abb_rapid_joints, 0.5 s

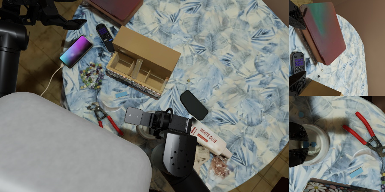R joints -28 -34 74 -124 47 48 85, 239 -30 72, -9 18 -98, 87 49 1, 15. L joints 14 10 43 -110 -13 29 -67, 383 456 140, 77 -29 -57, -36 -93 -1, 92. Camera 187 -37 917, 13 12 -98, 67 -74 0
T_ROB_R: MoveAbsJ [-27.6,-34.0,73.5,-123.8,46.7,48.1,85.2], vmax, fine, tool0;
T_ROB_R: g_MoveTo 14.8;
T_ROB_L: MoveAbsJ [14.5,9.6,42.6,-110.4,-13.0,28.9,-67.4], vmax, fine, tool0;
T_ROB_L: g_MoveTo 92.4;

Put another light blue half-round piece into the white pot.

T_ROB_R: MoveAbsJ [-28.4,-33.4,75.4,-122.0,44.7,48.2,82.5], vmax, fine, tool0;
T_ROB_R: g_MoveTo 0.0;
